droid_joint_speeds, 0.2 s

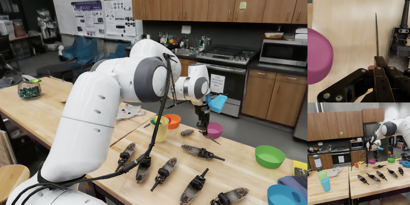R joints 6 36 -10 -89 -4 127 -92, 710 -62 99, 3 -17 -99, -100 -3 -2, 3. Camera -125 -305 676, 76 48 -43, 52 -85 -4

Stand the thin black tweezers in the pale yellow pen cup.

[-0.45, -0.10, 0.27, 0.02, 0.65, -0.22, -0.55, 1.00]
